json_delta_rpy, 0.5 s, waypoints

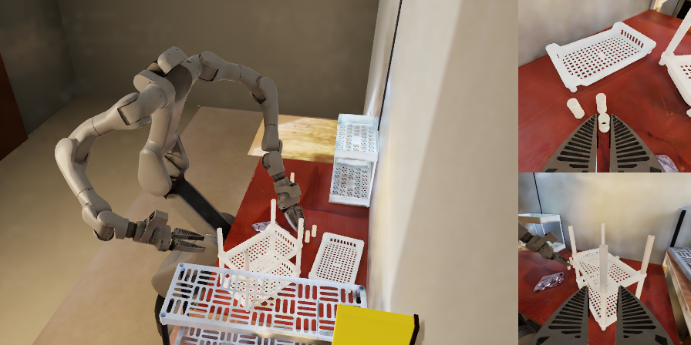R 272 -386 249, 80 45 -39, 49 -87 0, 50. L 541 39 45, 53 -35 -77, -56 -83 -1, 20. Camera 886 -1467 1398, -28 78 -56, 94 34 0

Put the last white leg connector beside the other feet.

{"right": {"position": {"x": -0.1, "y": -0.1, "z": -0.1}, "grip": 0.42}, "left": {"position": {"x": -1.9, "y": -2.8, "z": -0.2}, "rotation": {"roll": -0.4, "pitch": 0.1, "yaw": -0.6}, "grip": 0.26}}
